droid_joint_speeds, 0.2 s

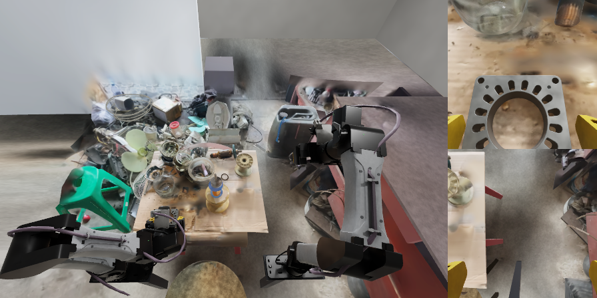R joints -13 77 97 -83 -5 -11, 277 -360 300, 46 -1 -89, -1 -100 1, 93. L joints -76 75 14 -12 -51 -69, 171 171 20, 81 1 -59, 2 -100 1, 86. Camera -113 -47 829, 63 -2 -78, -1 -100 1

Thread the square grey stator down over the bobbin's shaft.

[0.00, 0.00, 0.00, 0.00, 0.00, 0.00, 0.00, 0.01, 0.02, 0.01, 0.01, 0.00, 0.00, 0.08]
